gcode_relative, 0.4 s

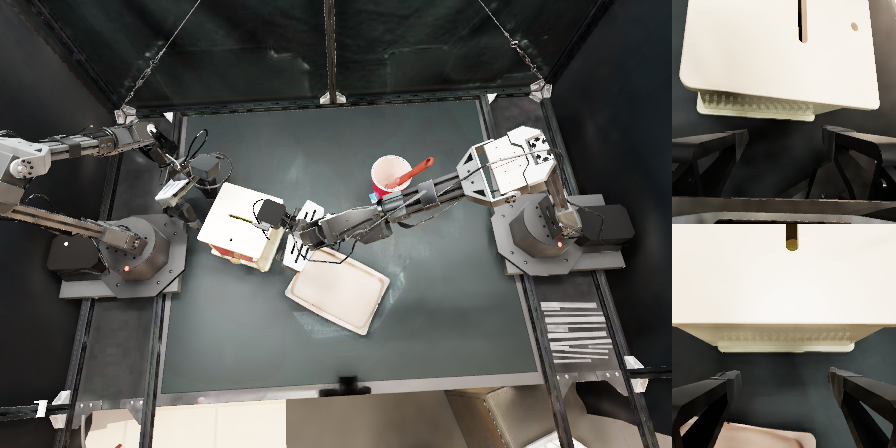R 3 123 59, 21 51 -83, 93 -37 1, 67. L 79 312 66, -51 -38 -77, -86 33 40, 66. Camera -305 9 926, 37 0 -93, -5 -100 -2

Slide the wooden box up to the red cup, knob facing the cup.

T1 G91 G1 X12.3 Y12.5 Z0.1 A0.2 B-0.1 C0.2 S67.2
T2 G91 G1 X-1.9 Y-14.8 Z0.0 A-0.3 B-0.2 C-0.1 S67.2
